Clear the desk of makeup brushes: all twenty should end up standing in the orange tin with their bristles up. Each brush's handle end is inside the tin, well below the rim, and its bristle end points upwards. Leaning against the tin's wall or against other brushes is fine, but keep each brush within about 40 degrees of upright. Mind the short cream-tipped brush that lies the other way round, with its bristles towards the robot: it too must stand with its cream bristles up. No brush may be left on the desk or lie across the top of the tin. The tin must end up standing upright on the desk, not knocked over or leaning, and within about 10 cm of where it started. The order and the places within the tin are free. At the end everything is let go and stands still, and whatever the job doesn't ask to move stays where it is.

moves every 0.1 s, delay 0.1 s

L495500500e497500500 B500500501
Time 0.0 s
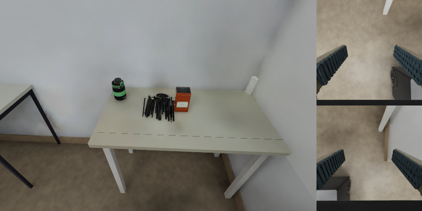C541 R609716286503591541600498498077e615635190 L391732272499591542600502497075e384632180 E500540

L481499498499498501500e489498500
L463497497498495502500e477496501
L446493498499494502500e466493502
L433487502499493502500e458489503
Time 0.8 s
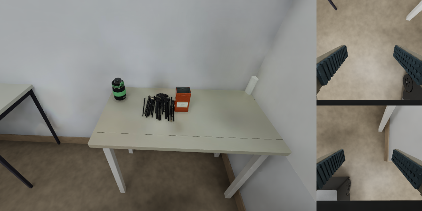C541 R609716286503591541600498498077e615635190 L347720275488591539599507515075e357623184 E500540

L439441535504494501500e448464521
L452435540505496500500e452460524
L466433543505498499500e458458526
L480434543505499499500e464457528
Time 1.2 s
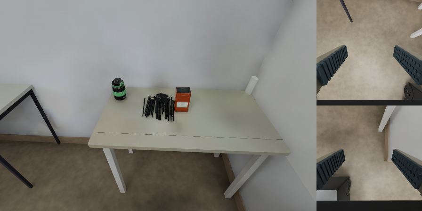C541 R609716286503591541600498498077e615635190 L323694291485589543597505524075e336608194 E500540

L493437541505501499500e471458527
L503443535503503498500e477461526
L510451530502503498500e483466524
L513461524502503499500e488472520
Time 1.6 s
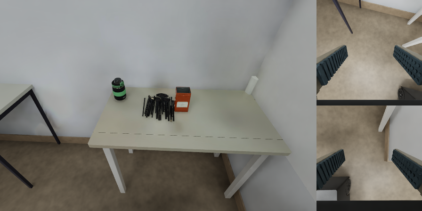C541 R609716286503591541600498498077e615635190 L322669307488587548597501522075e324591205 E500540

L512472517501502499500e493479514
L507485509e496488508
L502494503e499495502
hold
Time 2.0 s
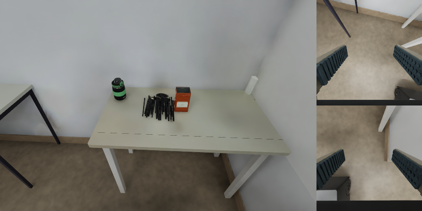C541 R609716286503591541600498498077e615635190 L326659313490586549598500520075e321583211 E500540

hold
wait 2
L499498501e500499500
L494491502500498501500e498492503
L488481503499494502500e496483508
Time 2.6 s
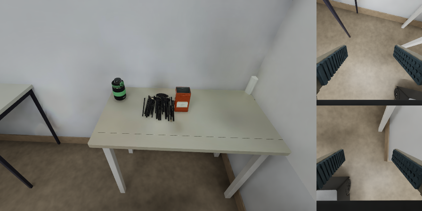C541 R609716286503591541600498498077e615635190 L325657313490586550598500521075e321581212 E500540

L486473505498492502500e496476514
L488464510499490503500e496470519
L494458513500489504500e498465524
L504454517500489504500e502462530
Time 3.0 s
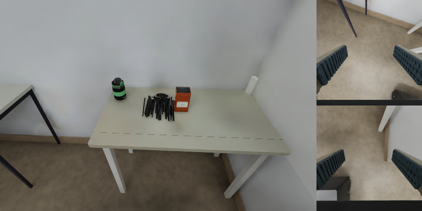C541 R609716286503591541600498498077e615635190 L320644316480586546594503535075e319571218 E500540

L516454519501490503500e506462536
L530456521501491502500e511464539
L543455522502491500500e517466543
L558466518501494499500e522471545
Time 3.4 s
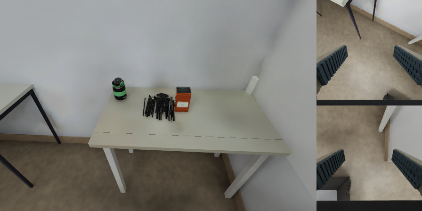C541 R609716286503591541600498498077e615635190 L329624324470585543586505550075e323555234 E500540

L568473513501496499500e527476546
L575480506500496498500e532481546
L578488498499498497500e535486544
L577494492498499496500e535492539
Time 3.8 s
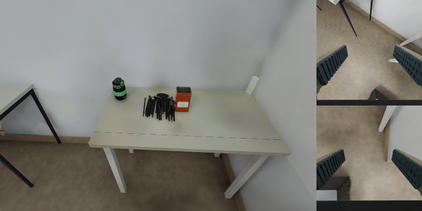C541 R609716286503591541600498498077e615635190 L359613328469586541582502557075e336545253 E500540

L572498486497500496500e536497536
L565501481497501497500e534500530
L555503479497501497500e531502525
L544503481497501498500e526503519
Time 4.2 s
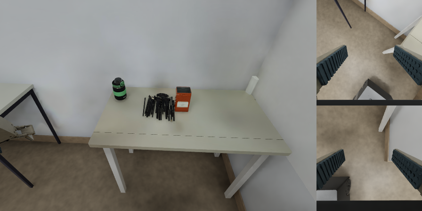C541 R609716286503591541600498498077e615635190 L388612321473589537581500558075e350543267 E500540

L531502485497501498500e520503514
L518502491e511502507
L506501497e504501503
hold
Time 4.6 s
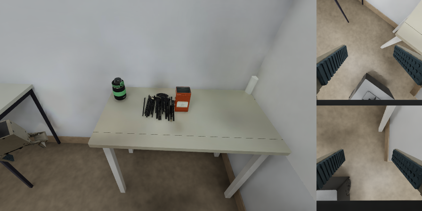C541 R609716286503591541600498498077e615635190 L399613315476591535582500557075e357544272 E500540

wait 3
B504502495
B507503489
B510504484
B512506482
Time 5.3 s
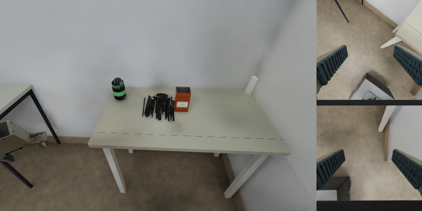C541 R609716286503591541600498498077e614635190 L400613316476591535582500557075e358544273 E500540

B513506480
B513506479
B514506479
B514506478
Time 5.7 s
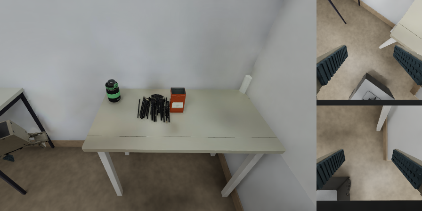C541 R609712288503591541600498497077e615631192 L401609318476591535582500557075e358540276 E500540

B514506478
B513507478
B513507478
B513507479
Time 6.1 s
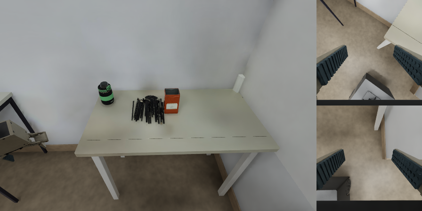C541 R610710293503591541600498498077e616629197 L401607322476591534582500557075e359538279 E500540

B513506479
B513506479
B513506479
B513506478
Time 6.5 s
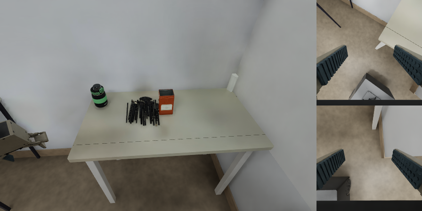C540 R605710288503591541600498498077e611629192 L396607317476591534582500557075e354538274 E500540

B514506478
B514507478
B514507478
B513507479
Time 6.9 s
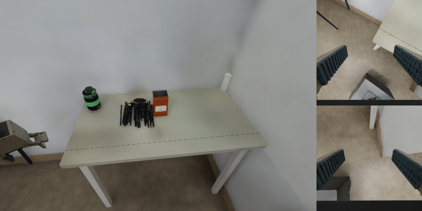C541 R610708288503591541600498498077e616627191 L400605317476591534582500557075e358537274 E500540

B513506479
B513506479
B513506478
B513507478
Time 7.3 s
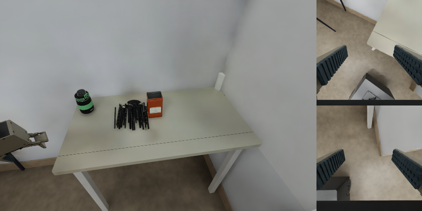C540 R610707289503591541600498498077e617626193 L401604318476591534582500557075e359536275 E500540

B513507478
B513507478
B513506479
B513506479
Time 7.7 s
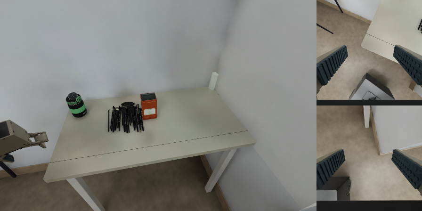C541 R607711287503591541600498497077e612630191 L398608318476591535582500557075e355540275 E500540

B513506479
B513507478
B513507478
B513507478
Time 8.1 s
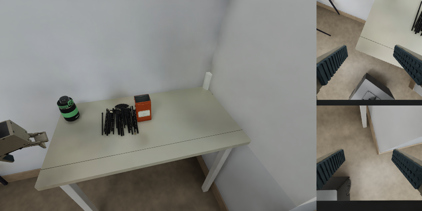C541 R609711288503591541600498497077e615629192 L400608318476591535582500557075e358539275 E500540

B513507478
B513507479
B513506479
B513506479
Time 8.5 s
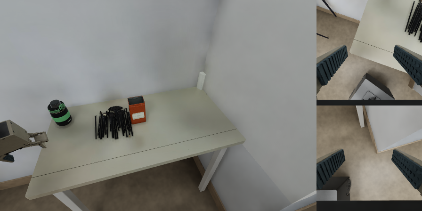C541 R608709290503591541600498498077e614628194 L399607319476591534582500557075e357538276 E500540

B513506479
B513507478
B513507478
B513507478
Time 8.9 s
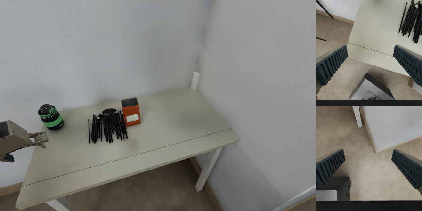C541 R609712286503591541600498498077e615631190 L400609315476591534582500557075e358541272 E500540

B513507479
B513507479
B513507479
B513506479
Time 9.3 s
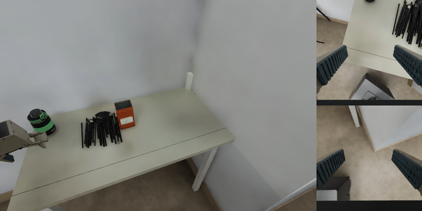C541 R611712286503591541600498498077e617631190 L402609314476591534582500558075e360541271 E500540

B513506478
B513506478
B513506478
B513506478
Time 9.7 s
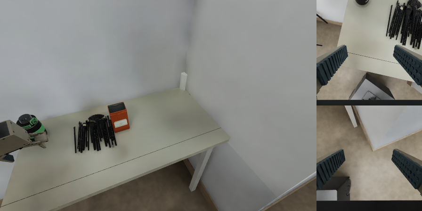C541 R606711284504591541600498496077e610630188 L398608318477591535583500555075e355540276 E500540

B513506479
B513506479
B513506479
B514506479
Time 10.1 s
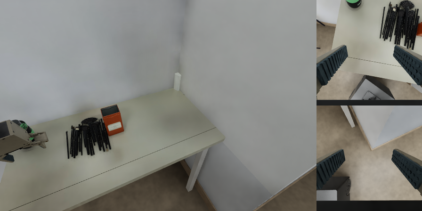C541 R610711289503591541600498498077e615630193 L401608318476591534582500557075e358539276 E500540

B514506478
B514506478
B514506478
B513505478
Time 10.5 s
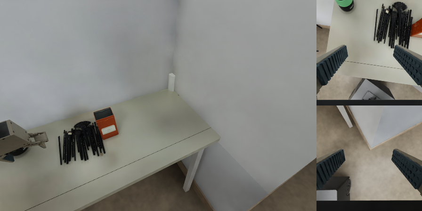C541 R609711290503591541600498498077e615630194 L400609318476591534582500557075e358540275 E500540

B513505479
B513505479
B514505479
B514505479
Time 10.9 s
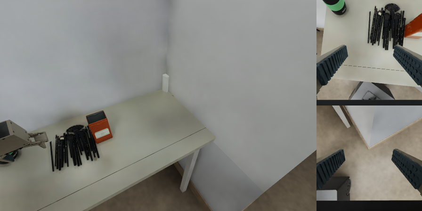C541 R609711289503591541600498498077e615630193 L400609317476591534582500558075e358540274 E500540

B514505478
B514505478
B514506478
B514506478
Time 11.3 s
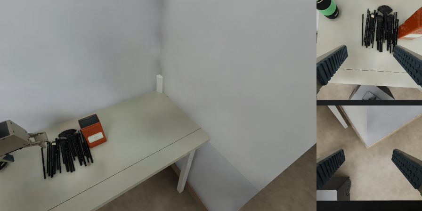C541 R610709290503591541600498499077e617628194 L401606318476591534582500558075e359538275 E500540

B514506479
B514505479
B513505479
B510504484
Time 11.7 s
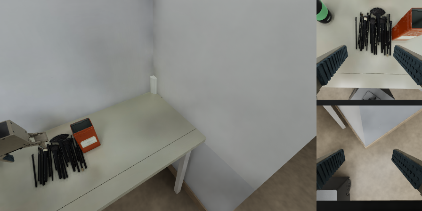C541 R606711287503591541600498498077e612629191 L397608316476591534582500557075e355539273 E500540

B507502490
B504501494
hold
hold
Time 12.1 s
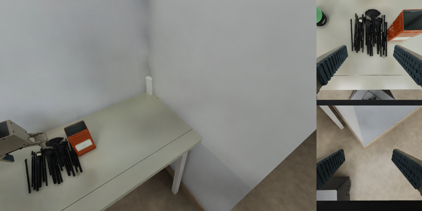C541 R606711288503591541600498498077e612629192 L396608316476591534582500558075e354539273 E500540

hold
hold
E660549
E660549
E617520
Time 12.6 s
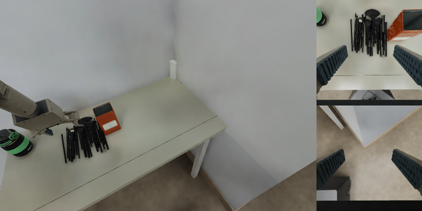C546 R613710273508591540599498485077e606629177 L409607329481591537589500546075e362538292 E511547

E547501
E509500
hold
hold
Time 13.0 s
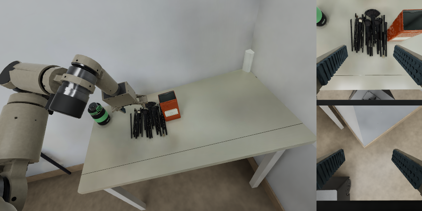C545 R619709229522591535588498452077e580628141 L447606352495591542599500513075e390538334 E532550

L500509501501500500500
L500518503502500501500
L499536505504500501500
L498551507505500501500
L497556507505500501500e502549503
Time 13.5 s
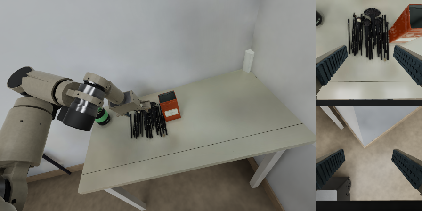C545 R619709229522591535588498452077e580628141 L448615354494589546599500513075e391543335 E532550

L497556507505499501500e502552500
L497543503503499501500
L498527502
L499513501
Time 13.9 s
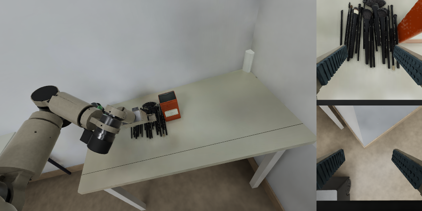C545 R619709229522591535588498452077e580628141 L447636357493585552599500513075e392561335 E532550

L499503500e500507499
Le500505499
hold
hold
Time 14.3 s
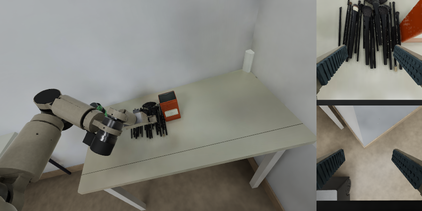C545 R619709229522591535588498452077e580628141 L446639358493585552599500513075e391564335 E532550

hold
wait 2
L502505493492500499460
L504510486483500498460
L508516478472499496460
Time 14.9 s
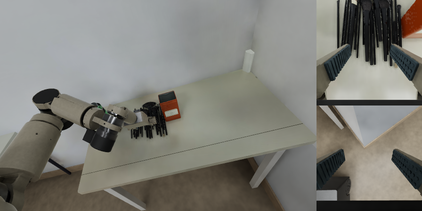C545 R619709229522591535588498452077e580628141 L447641355494590544599501513057e390564335 E532550

L510521471462498494479
L507519481473498495493
L504519492487498498500
L501512496494499500500
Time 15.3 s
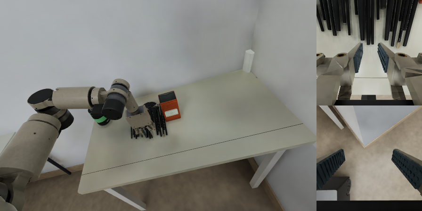C545 R619709229522591535588498452077e580628141 L450649346500600504599500515027e387563335 E532550

L500503498
hold
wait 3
L500505500
L501510500
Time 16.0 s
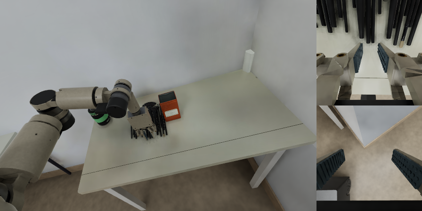C545 R619709229522591535588498452077e580628141 L450651345500600500599500515027e388564335 E532550

L500509502
L499507504
L499504506
L499502508
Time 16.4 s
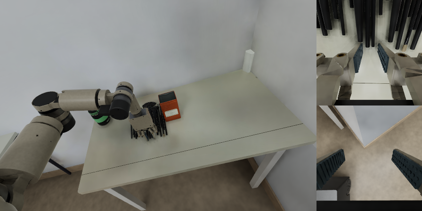C545 R619709229522591535588498452077e580628141 L450655346500600500599500516027e389566335 E532550

L499501505500501500473
L500500501500500500472
L500500500500500500484
L500500500500500500489
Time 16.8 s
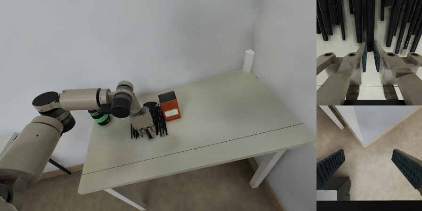C545 R619709229522591535588498452077e580628141 L450655348500600500599500515011e389566335 E532550

L502498486500500500489
L504496473500500500489
L507498456
L509500442
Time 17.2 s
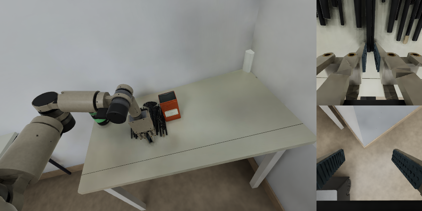C545 R619709229522591535588498452077e580628141 L451654339500600500599500516012e389566334 E532550

L509500439
L509500441
L506502459
L503503477
